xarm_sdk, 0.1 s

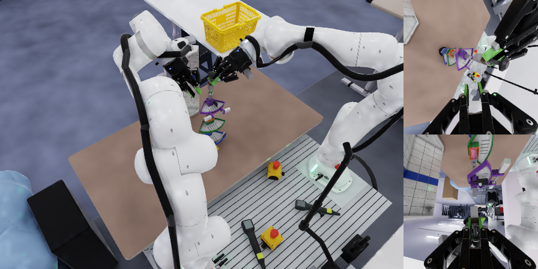R 417 6 405, 14 84 -52, -99 12 -8, 20. L 411 96 395, -49 -32 -81, -59 -57 58, 30. Camera -274 578 1171, 50 -38 -78, -60 -80 0
right.set_servo_cartesian([417.2, 5.9, 405.0, -171.1, 58.5, -89.1])
right.set_gripper_position(198)
left.set_servo_cartesian([411.1, 95.7, 394.6, 144.5, 4.9, -49.6])
left.set_gripper_position(290)

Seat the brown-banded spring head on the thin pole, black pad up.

right.set_servo_cartesian([419.4, 6.4, 398.2, -174.3, 59.6, -92.8])
right.set_gripper_position(1)
left.set_gripper_position(295)
